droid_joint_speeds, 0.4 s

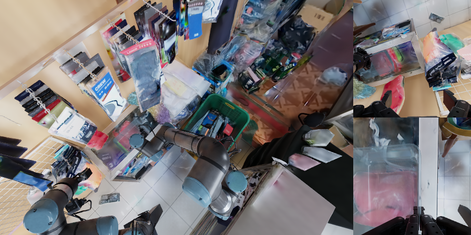R joints 118 -63 108 -148 -92 -82, 492 101 47, 22 8 -97, -91 -33 -23, 4. L joints 72 -126 112 -103 -82 -16, 377 362 424, 46 0 -89, 0 100 -1, 88. Camera 139 -9 1252, 31 -16 -94, -47 -88 0

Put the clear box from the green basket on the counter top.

[0.00, 0.00, 0.00, 0.01, 0.00, 0.00, 0.95, 0.00, 0.00, 0.00, 0.00, 0.00, 0.00, 0.00]
